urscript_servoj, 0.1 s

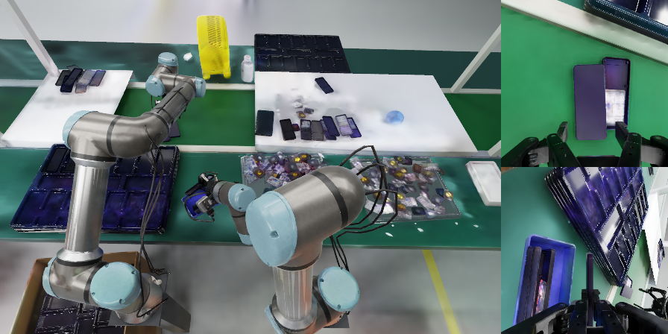R joints 119 -73 139 -203 -78 79, 378 124 119, 52 52 -67, 47 48 74, 9. L joints 79 -37 54 -101 -83 -28, 804 327 51, -7 15 -99, -29 94 16, 67. Camera -161 -42 1039, 57 -2 -82, 1 -100 3
servoj([2.0811, -1.2707, 2.4333, -3.5467, -1.3665, 1.3852]) # right
rq_move(230) # right
servoj([1.3822, -0.6504, 0.9420, -1.7663, -1.4411, -0.4923]) # left
rq_move(59) # left

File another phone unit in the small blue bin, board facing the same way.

rq_move(255) # right
servoj([1.3892, -0.6275, 0.9127, -1.7650, -1.4196, -0.5241]) # left
rq_move(60) # left
